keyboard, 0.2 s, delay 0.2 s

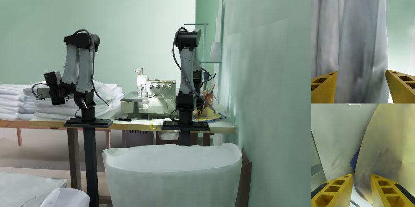R 215 352 1376, 9 95 28, 95 0 -30, 26. L -521 234 1383, -28 16 95, -7 -99 14, 71. Camera 376, 0 21 98, 100 0 0

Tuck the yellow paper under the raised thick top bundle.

R> x19 L> x15
